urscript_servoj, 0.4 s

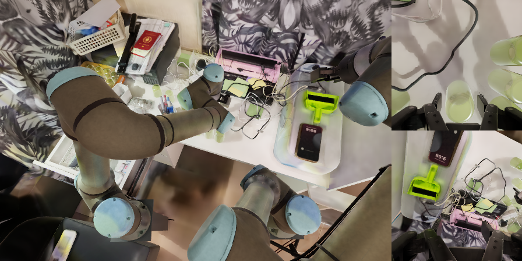R joints 45 -127 110 -96 -71 -42, 374 -368 431, 47 -1 -88, -1 100 -2, 67. L joints 41 -66 106 -131 -90 -118, 479 -33 47, 1 1 -100, -94 35 0, 60. Camera -38 26 937, 44 1 -90, -1 -100 -2
servoj([0.7802, -2.2149, 1.9238, -1.6669, -1.2411, -0.7282]) # right
rq_move(60) # right
servoj([0.7206, -1.1568, 1.8521, -2.2787, -1.5635, -2.0555]) # left
rq_move(81) # left

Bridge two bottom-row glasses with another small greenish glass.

rq_move(61) # right
servoj([0.7225, -1.1479, 1.8500, -2.2798, -1.5670, -2.0563]) # left
rq_move(244) # left
